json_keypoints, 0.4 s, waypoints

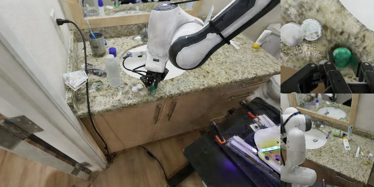R 464 290 19, -1 1 -100, 0 -100 -1, 32. Camera 144 570 509, 51 -34 -79, -52 -86 3
{"arm": {"points": [465.5, 288.8, 138.9, 464.5, 316.2, 19.2, 464.3, 264.3, 18.6]}}

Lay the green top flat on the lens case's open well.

{"arm": {"points": [473.6, 295.9, 183.9, 475.8, 306.4, 63.9, 472.0, 286.0, 63.9]}}
